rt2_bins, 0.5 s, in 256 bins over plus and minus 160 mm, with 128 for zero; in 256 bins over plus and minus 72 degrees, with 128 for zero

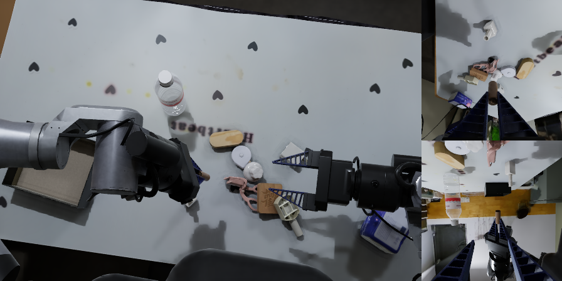R 278 -98 197, -1 95 -32, -100 -1 0, 55. L 254 58 192, 0 -36 -93, 87 46 -17, 16. Camera 179 21 1018, 18 3 -98, 16 -99 0

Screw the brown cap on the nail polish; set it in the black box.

0 128 127 128 127 128 128 118 96 144 83 161 128 112 255
